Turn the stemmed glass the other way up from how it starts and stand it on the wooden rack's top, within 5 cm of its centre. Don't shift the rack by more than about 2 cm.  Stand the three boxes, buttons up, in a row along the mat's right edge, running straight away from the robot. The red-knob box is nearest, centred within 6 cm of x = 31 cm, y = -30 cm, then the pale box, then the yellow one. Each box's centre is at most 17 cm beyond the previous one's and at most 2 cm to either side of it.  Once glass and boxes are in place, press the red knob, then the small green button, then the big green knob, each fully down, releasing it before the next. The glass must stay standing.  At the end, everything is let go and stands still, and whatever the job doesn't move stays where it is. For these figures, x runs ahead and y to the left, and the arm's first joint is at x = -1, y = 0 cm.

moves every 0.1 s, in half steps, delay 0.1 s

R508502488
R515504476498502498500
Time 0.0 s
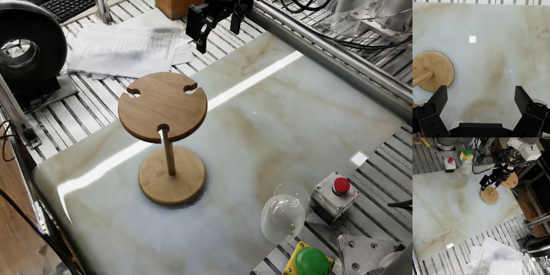C553 R508616397496600504427499432087

R539508441495504497500
R560510408495506495500
R587516369492508493500
R606522341490508492500
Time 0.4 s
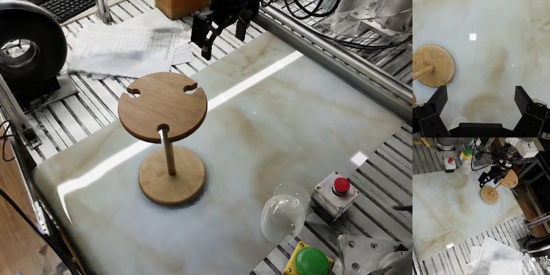C553 R511617391497600502426499433087

R618524322488510490500
R624528312488512490500
R625530306488512490500
R624534302488512490500
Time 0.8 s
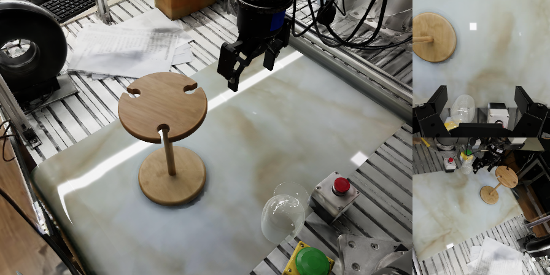C553 R525620371500600498423499436087

R615542300487508488500
R606548296487504488500
R589562293487494488500
R574572290489486488500
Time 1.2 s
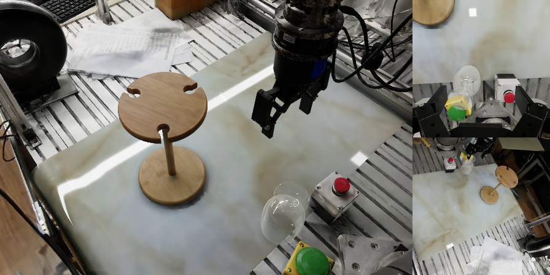C553 R539624347505600492421499439087

R552588291490470490500
R534600293492456489500
R518612314492448489500
R508622333494442491500
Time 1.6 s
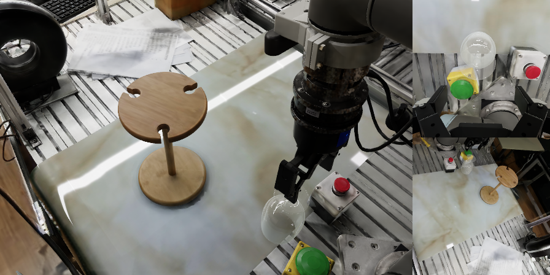C553 R545632325509599489426499433087

R505610378496454493500
R507596417499468496500
R506566450500480498500
R505542474500490500500
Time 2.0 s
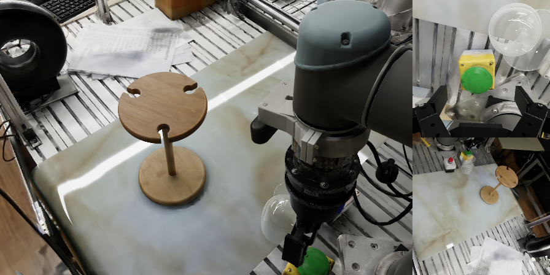C553 R546647306516598489443500418087

R503522487
R501510494
R499504496
hold
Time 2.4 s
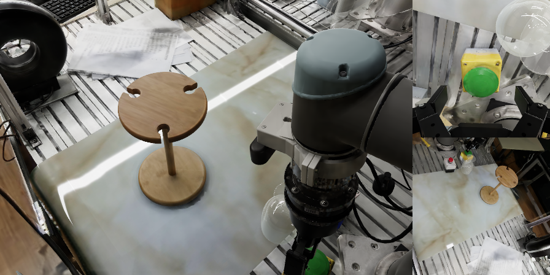C553 R547651304516598490445500416087

hold
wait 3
R504516501
R508534498
R514564497
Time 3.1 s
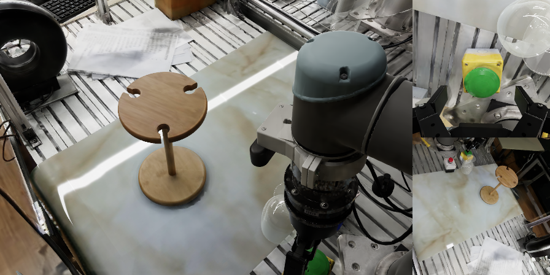C553 R546652303516598490446500416087

R517588494
R517592492
R515588493
R513576493
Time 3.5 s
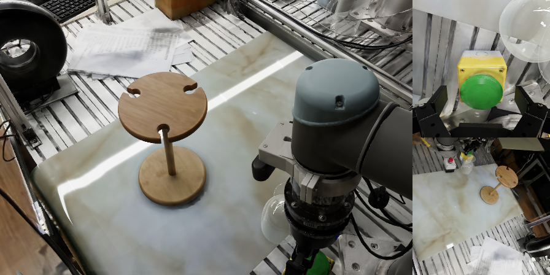C553 R548660303516598490446500416087

R511566494
R509546496
R506530499
R504516499500500500460
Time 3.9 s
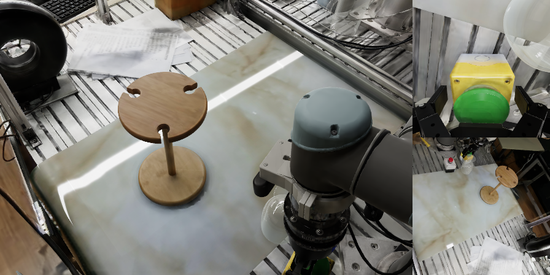C553 R549668302516598490446500416087

R502508502500500500460
R502502502500500500460
hold
R500500500500500498460
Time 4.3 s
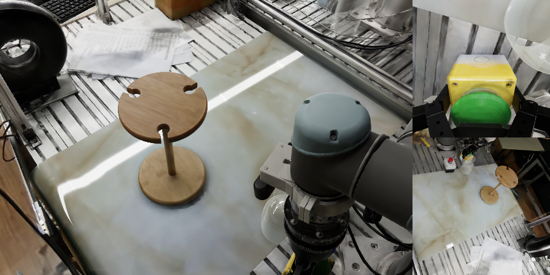C553 R550670302516598490446500416073

R500500500500500498460
R500500500500500498460
R500500500500500500460
hold
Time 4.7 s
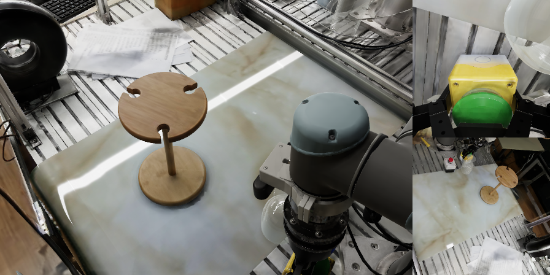C553 R550670302516598490446500416071

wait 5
R500484500
R500468498
R489424494496496499490
R478384492491492498490
R461342490485488495490
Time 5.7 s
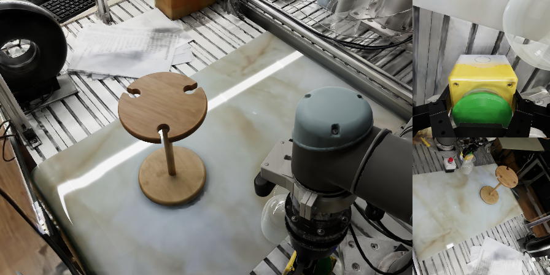C553 R549666302516598489446500416071

R447312489478486494490
R439298509474494495490
R435292530474502495490
R446322575479518496490
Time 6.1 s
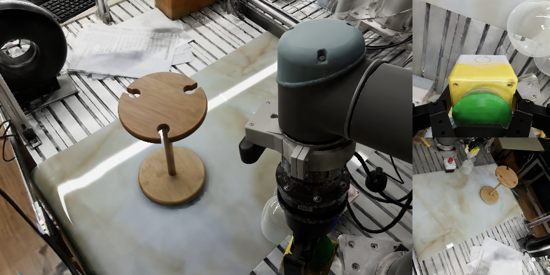C553 R544646301519597482450494414071

R459352615483534497490
R478402658490544500490
R493444691496552501490
R508478713502550502490
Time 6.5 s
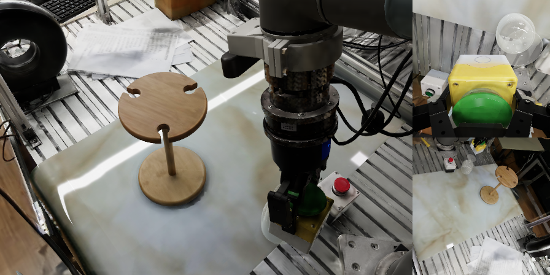C553 R539628311518595474442489419071

R519502727504546501490
R527518734506538501490
R533530734508532500490
R537538733509524502490
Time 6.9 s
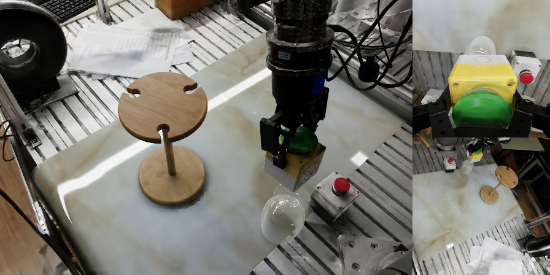C553 R540626339512595471426489434071

R541544733509518502490
R545552732509512502490
R548558729508508500490
R552564726508504500490
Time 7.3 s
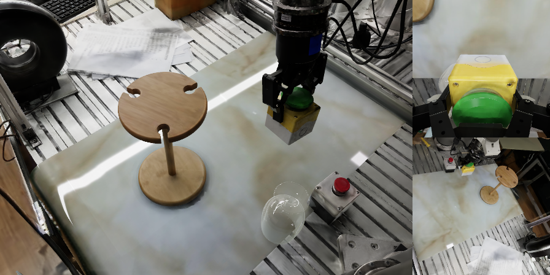C553 R544632367509596474421491440071

R553570724508502500490
R557576723510498498490
R559580721510498498490
R560584718510496498490
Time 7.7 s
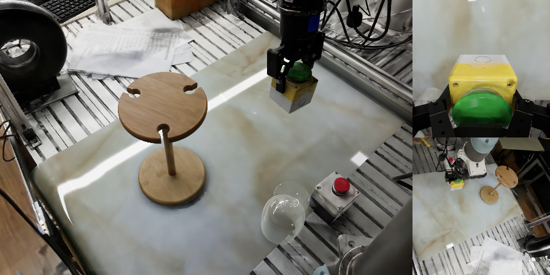C553 R550640394508597477420493440071

R562586716510494498490
R565590713510494498490
R567592711509492496490
R561596692509492496490
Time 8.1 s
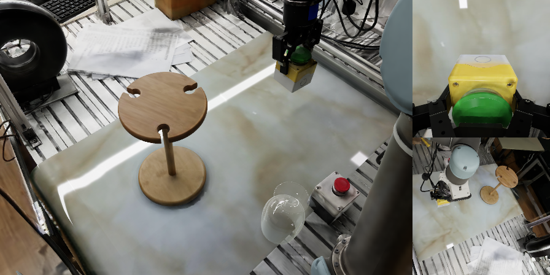C553 R558650420510598481421496439071

R557600672507492496490
R541594626505494497490
R528588584
R517570550
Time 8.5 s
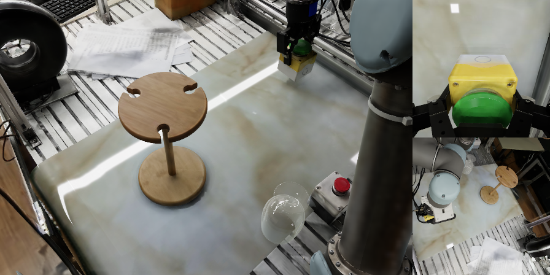C553 R564660439512598484423499436071

R508554527
R503536514
R501522506
R500512502500500500517
